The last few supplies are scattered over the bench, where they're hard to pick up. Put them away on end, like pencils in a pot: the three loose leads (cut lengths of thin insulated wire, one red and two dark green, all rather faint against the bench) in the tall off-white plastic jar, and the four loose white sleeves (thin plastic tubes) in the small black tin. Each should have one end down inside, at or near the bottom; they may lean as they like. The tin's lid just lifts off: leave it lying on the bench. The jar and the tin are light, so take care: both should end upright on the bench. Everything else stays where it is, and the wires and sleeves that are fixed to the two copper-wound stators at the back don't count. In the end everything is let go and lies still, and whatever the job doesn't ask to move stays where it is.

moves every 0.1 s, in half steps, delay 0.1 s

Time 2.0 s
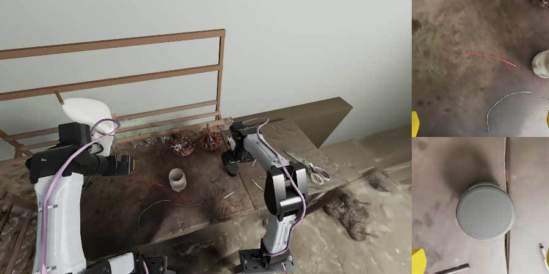C549 R538682365496599515597501525085 L422631330494588548600502509095

hold
hold
hold
hold
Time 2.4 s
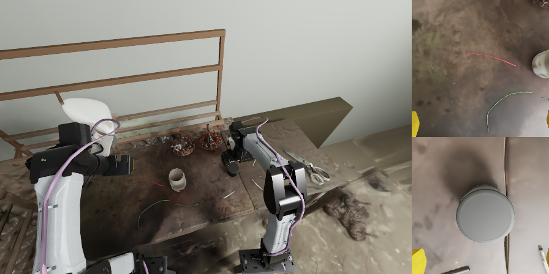C549 R538682366496599515597500525085 L422631330494588548600502509095

R502524501496498501500
R503544503
R503558505
R503560505
R503550503
R502536507
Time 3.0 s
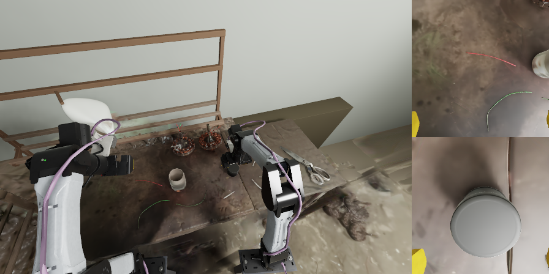C549 R538690366497599512597500525085 L422631330494588548600502509095

R502530507
R503528505
R502532501
R503532499
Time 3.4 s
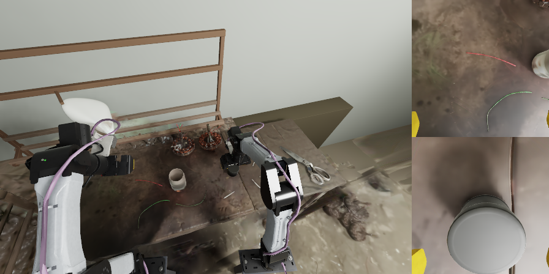C549 R538692367497599514597500525085 L422631330494588548600502509095

R503532499
R503530499
R503524499
R503518497
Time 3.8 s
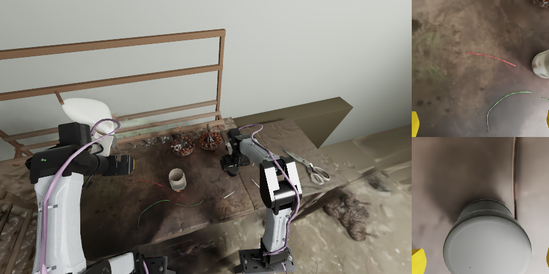C549 R537695367497599514597500525085 L422631330494588548600502509095

R503514497
R504512495
R504512493
R504512493
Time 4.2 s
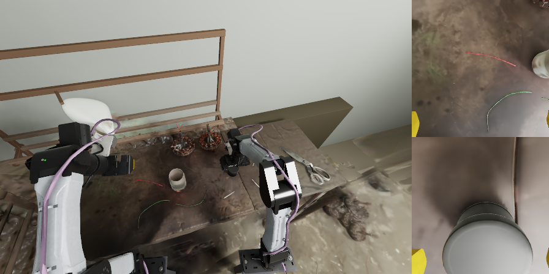C549 R537696368497599514597500525085 L422631330494588548600502509095

R504510495
R503506499
R502502501
hold
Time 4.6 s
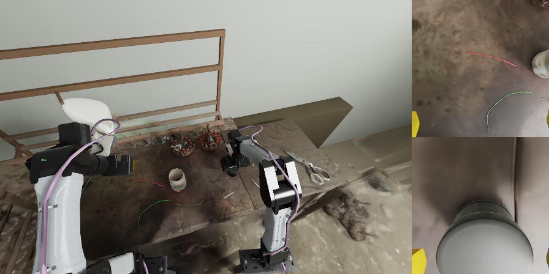C549 R538697367497599513597500526085 L422631330494588548600502509095

hold
hold
R499500497500500500495
R501500498500502500495
R500500500500500500492
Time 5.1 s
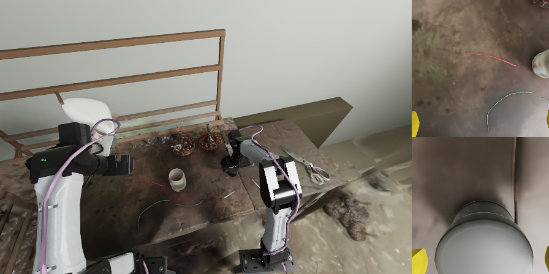C549 R538697367497599513597500526080 L422631330494588548600502509095

R499498502500500500492
R499496502500500500492
R499498502500500500492
R499498502500500500492
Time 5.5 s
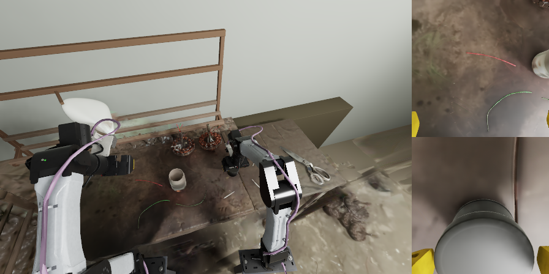C549 R538697367497599513597500526070 L422631330494588548600502509095

R499496502500500500492
R499498502500500500492
R499498502500502500495
R499498502500500500495
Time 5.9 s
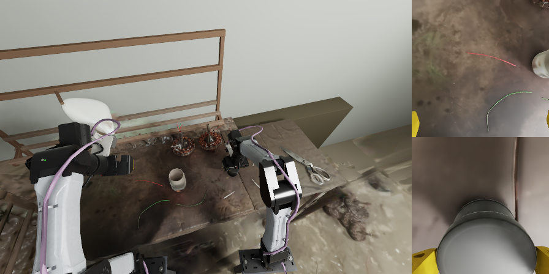C549 R538697367497599513597500526065 L422631330494588548600502509095

R497478503500500500506
R497460503
R473454517
R453460527
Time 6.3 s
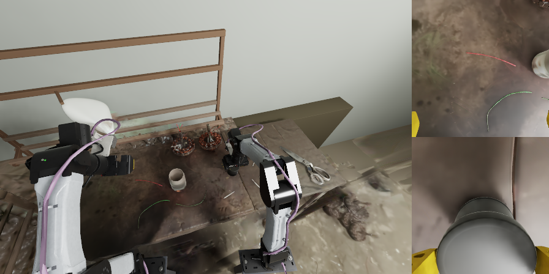C549 R538693369496599514597500526065 L422631330494588548600502509095

R436488534
R427516529494502498500
R437530519492504497500
R455540515493504496500
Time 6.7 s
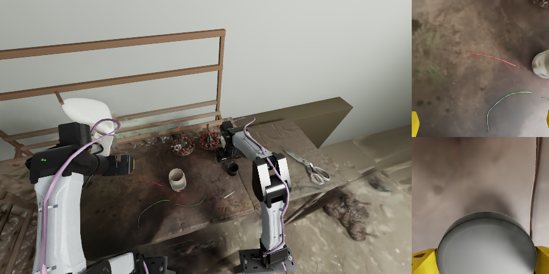C549 R526693376495599514596501527065 L422631330494588548600502509095

R469540511497506497500
R478538510
R482536511
R482528515
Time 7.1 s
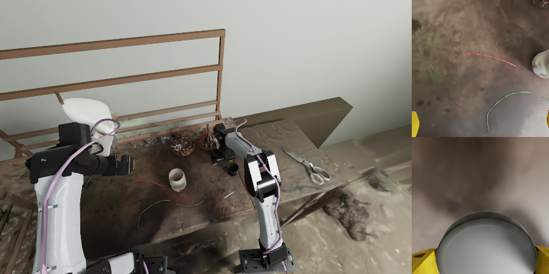C549 R522699377496599510597501526065 L422631330494588548600502509095

R484522516506502500500
R489516513506502500500
R490516511506500500500
R491520508
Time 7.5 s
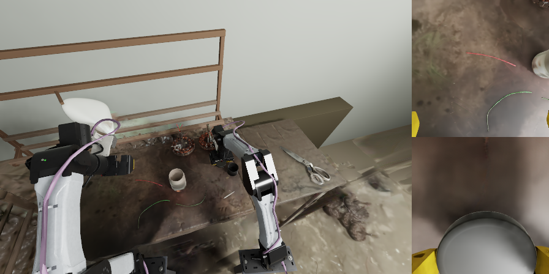C549 R521701378495599512597502525065 L422631330494588548600502509095

R492526504
R494530500
R495526496
R497520495
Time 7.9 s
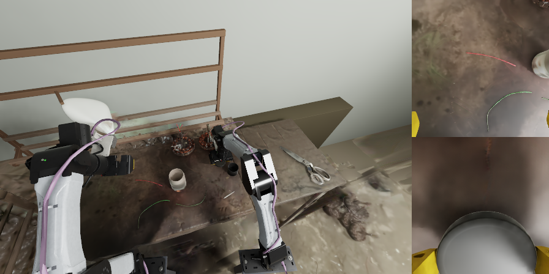C549 R521703380495599513597502525065 L422631330494588548600502509095

R497516495
R497514495
R497514495
R498514493
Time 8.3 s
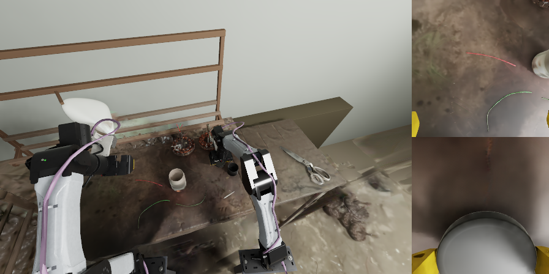C549 R521704380495599513597502525065 L422631330494588548600502509095

R497512495
R499508497
hold
hold
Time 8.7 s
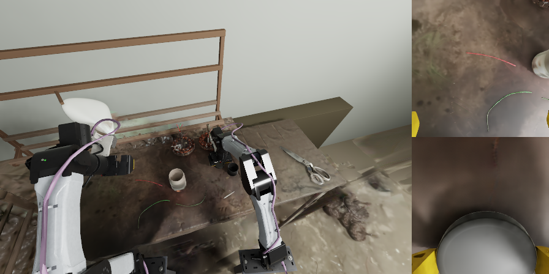C549 R520705379495599513597501526065 L422631330494588548600502509095

R502498501501502498514
R500498500501502498512
R501472498501502498507
R499448497
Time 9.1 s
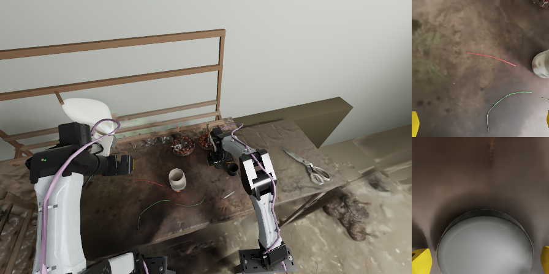C549 R520706379497599513597500525077 L422631330494588548600502509095

R501448498
R499452504
R500464500
R500468500
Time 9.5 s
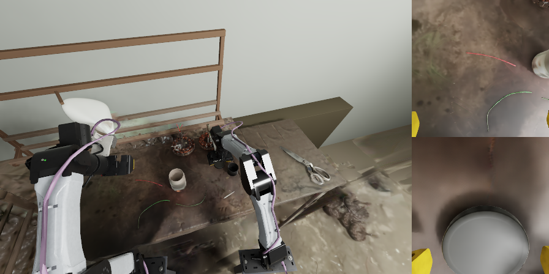C549 R520703379498599512597499525076 L422631330494588548600502509095

R499468502
R499468504
R498470506
R498474506
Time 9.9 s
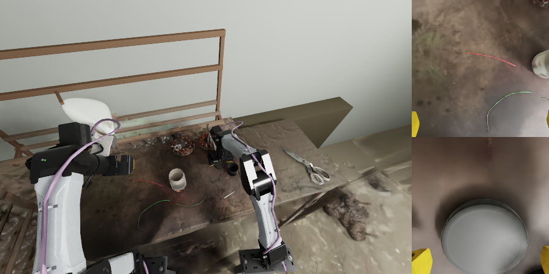C549 R521702378498599511597499525076 L422631330494588548600502509095

R499476504
R499480504
R499488502
R499496502
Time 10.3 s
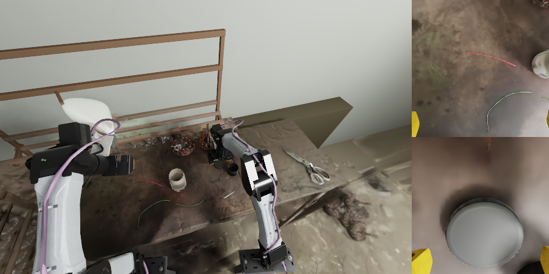C549 R520699379497599513597500525076 L422631330494588548600502509095

hold
R500504500
R500504500
R500504500
R500504500
R500504500
R500504500
R500504500
R500504500
hold
R500504500
R500504500
hold
R506490500500502500460
R513474498502504501460
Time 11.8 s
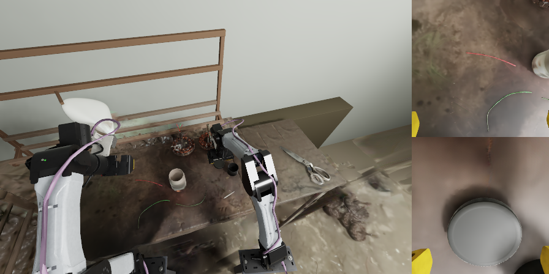C549 R520699379497599513597500525057 L422631330494588548600502509095

R547440492511516499466
R578406488522530499486
R616412486532548498493
R635434492543560497500
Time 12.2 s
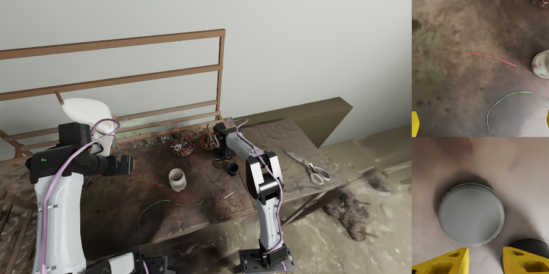C549 R526692376498598517598498518024 L422631330494588548600502509095

R638488497546564494500
R632528502546566494500
R620542512548564495500
R615538521552562496500
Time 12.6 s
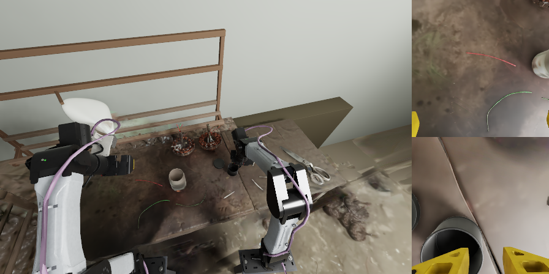C549 R551692369512594533598494483024 L422631330494588548600502509095

R597516530552552496500
R582500533547542497500
R552484534539530498500
R534478530530520497500
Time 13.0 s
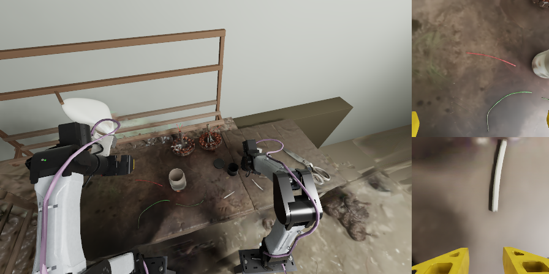C549 R564698370522587544592497461024 L422631330494588548600502509095

R518480523522512499500
R512484515515508499500
R512490508511506499500
R511492506507506498500
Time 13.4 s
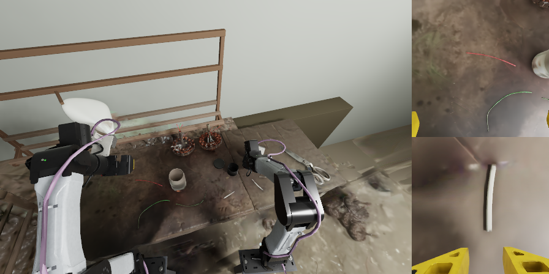C549 R564696372524584549591499458024 L422631330494588548600502509095

R511492504507504498500
R509494503505504497500
R508494503
R504498501
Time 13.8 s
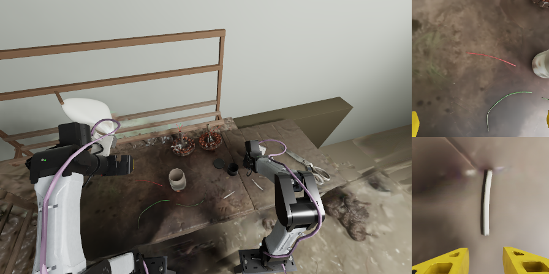C549 R566695373525582551590500456024 L422631330494588548600502509095

hold
hold
hold
R506516508
R511526516
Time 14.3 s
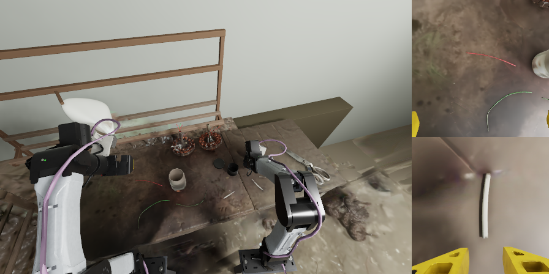C549 R566695373526582551590500456024 L422631330494588548600502509095

R516536522
R511546523
R506548521494498500500
R499540521495496503500
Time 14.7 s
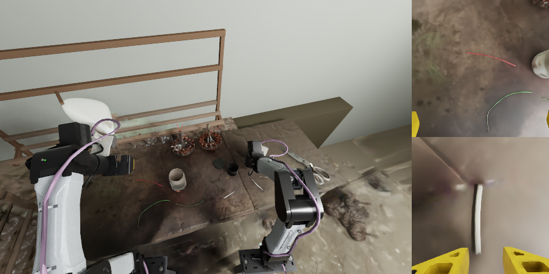C549 R569698375527581552588500453024 L422631330494588548600502509095

R498528520
R496524520
R492526516499494502500
R489530513497494501500
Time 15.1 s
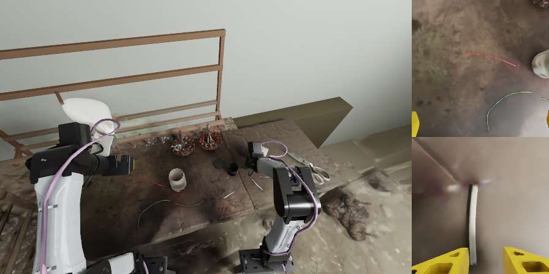C549 R570701376528581551588500452024 L422631330494588548600502509095

R488536511495492503500
R489534507495494503500
R490532505493494502500
R489528503493494502500
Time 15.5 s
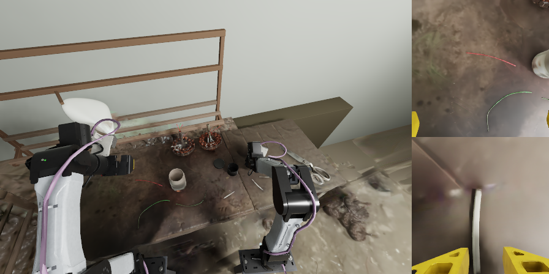C549 R570702377528581552588501452024 L422631330494588548600502509095

R489528501493494502500
R489526501493494502500
R489526501493494502500
R491522501493494502500
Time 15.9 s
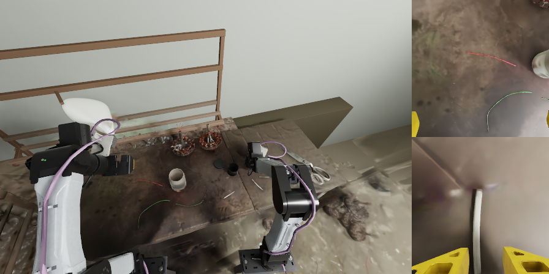C549 R570704377527581551588500453024 L422631330494588548600502509095

R493512502497494501500
R494502504
R495506503
R497510501
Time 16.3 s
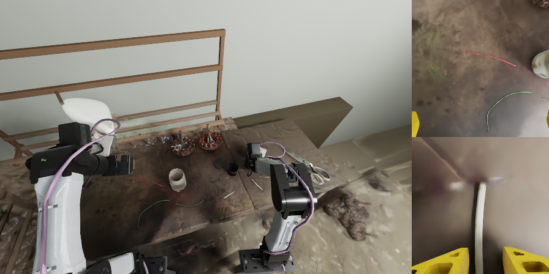C549 R570705377526582551589500454024 L422631330494588548600502509095

R498510499
R499510497
R499510496
R500510494
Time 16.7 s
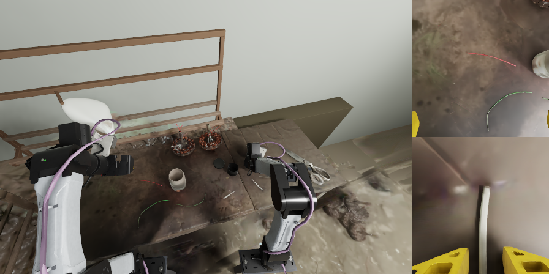C549 R569705378526581552589501455024 L422631330494588548600502509095

R500510494
R501510492
R501510492
R501510492
R500510494
R501510492
R500508494496500501477
R501508492496500501477
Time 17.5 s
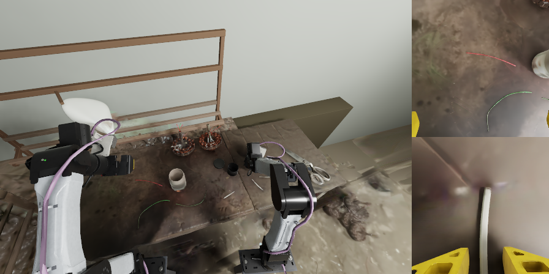C549 R570705378526581553589501455016 L422631330494588548600502509095

R498508493496500501493
R496508492
R496508492
R498508493
R497496491494502504500
R492486491493504508500
R480464485482514522500
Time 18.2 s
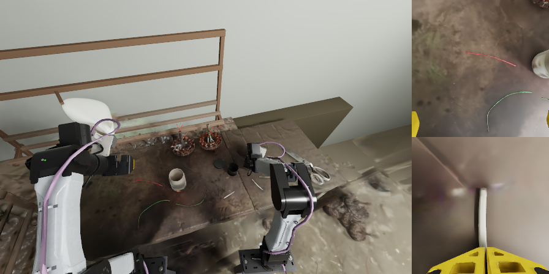C549 R570705378527581552589500454001 L422631330494588548600502509095

R466442480475526538500
R454424479469536549500
R449416475467542554500
R445424463463544555500
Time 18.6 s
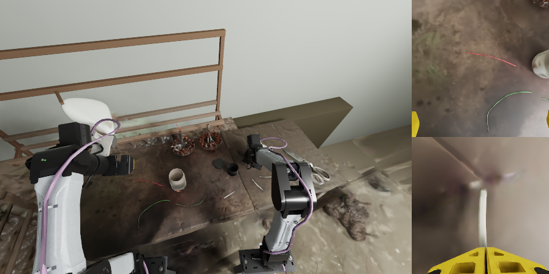C549 R564696379514591540582512443001 L422631330494588548600502509095

R442436451456544557500
R440444444453546558500
R438442446453546558500
R437440448455546559500
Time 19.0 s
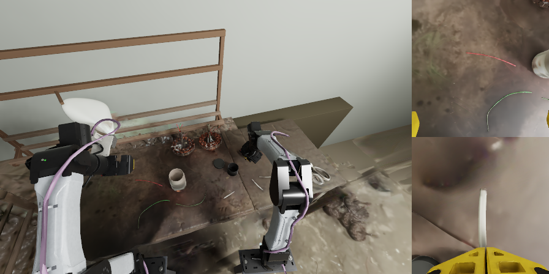C549 R554688376493598521564520426001 L422631330494588548600502509095

R436438451457546560500
R435442455457546560500
R432446458457546560500
R434456463460544556500
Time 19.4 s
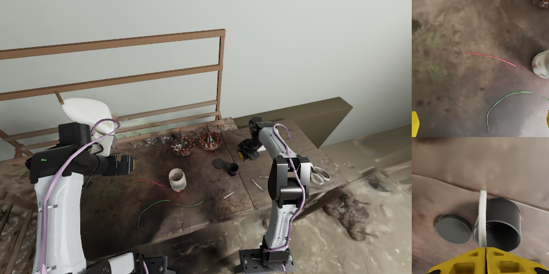C549 R545682372468595506541519411001 L422631330494588548600502509095

R435464466463544555500
R446476474470538547500
R456488479475532538500
R471492486483522526500
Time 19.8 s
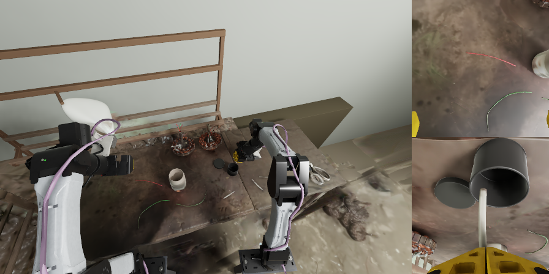C549 R537681367450586498522511403001 L422631330494588548600502509095

R482486498492514516500
R491484503499510510500
R497484503500506506500
R500486500501504504500
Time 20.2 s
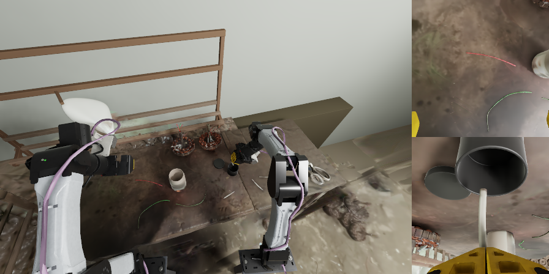C549 R534682366443582497515507401001 L422631330494588548600502509095

R500484500
R502484501
R502486501
R501486498
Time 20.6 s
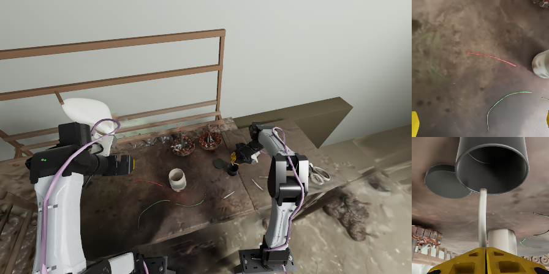C549 R534681366441581497514506401001 L422631330494588548600502509095

R501486498
R501488498
R501488498
R501488498
R500488500
R500488500
R500490500
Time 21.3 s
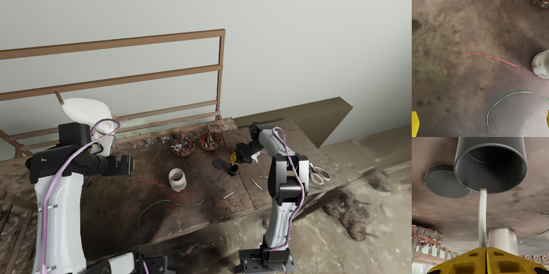C549 R534681366441581497513506401001 L422631330494588548600502509095

R499490502
R499494502
hold
hold
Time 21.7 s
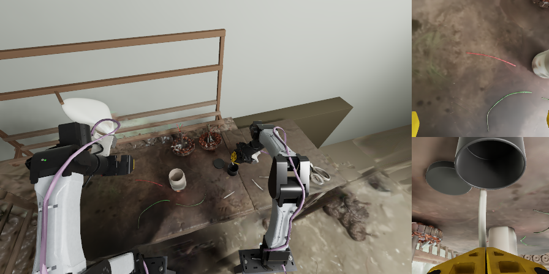C549 R534680366441581498513507401001 L422631330494588548600502509095

hold
R498518499
R499534497
R497538497
R501542498
R503538503
